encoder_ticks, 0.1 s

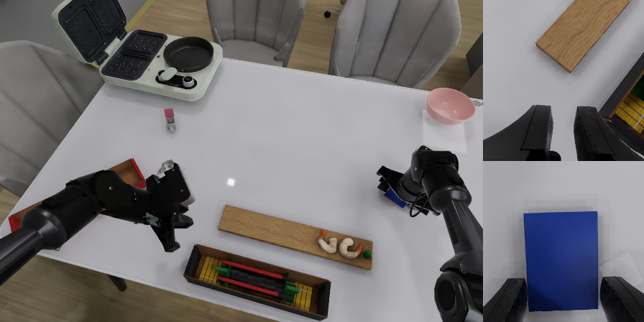R joints 2 133 -113 -11 59 38, 527 -310 15, 24 -14 -96, -52 -86 0, 52. L joints -8 87 -54 -35 46 69, 318 169 119, 28 -42 -86, -83 -56 0, 13. Camera 105 -3 695, 54 12 -83, 22 -97 0
2066,3561,759,1928,2720,2481,52,1962,3034,1432,1651,2569,2834,13

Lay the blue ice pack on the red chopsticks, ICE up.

2077,3511,813,1913,2699,2501,47,1965,3039,1417,1626,2593,2784,54
